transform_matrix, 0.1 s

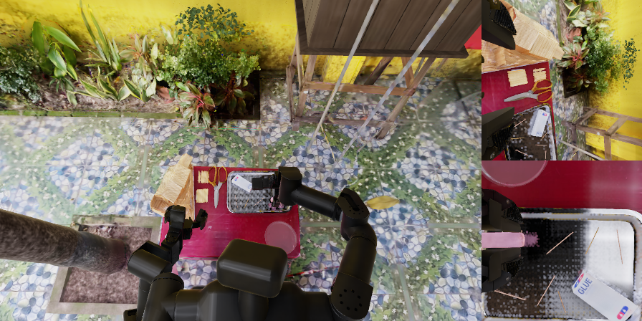R 485 -121 51, 0 8 -100, 100 5 0, 22. L 376 233 245, 81 -11 -57, -14 -99 -2, 82. Camera -11 40 1398, 46 0 -89, 2 -100 1
right matrix: -0.046 0.999 -0.003 0.485 0.996 0.046 0.080 -0.121 0.080 0.001 -0.997 0.051; gripper: 0.022
left matrix: 0.563 -0.141 0.814 0.376 -0.094 -0.990 -0.107 0.233 0.821 -0.017 -0.571 0.245; gripper: 0.082

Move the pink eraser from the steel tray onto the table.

right matrix: -0.013 1.000 0.005 0.456 0.996 0.013 0.091 -0.097 0.091 0.006 -0.996 0.072; gripper: 0.011
